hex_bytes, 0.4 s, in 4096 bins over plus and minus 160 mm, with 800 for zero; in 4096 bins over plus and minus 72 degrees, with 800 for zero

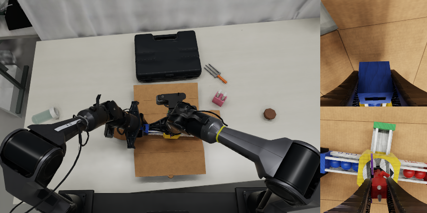R 31 745 247, -6 97 22, 99 4 12, 17. L -75 815 260, 43 90 6, 5 -8 100, 32. Camera 868, -2 92 39, 100 2 0

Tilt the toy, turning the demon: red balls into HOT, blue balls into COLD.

8047FF7FC7F280F82CFFF8057FA7FE8048087F8FFF
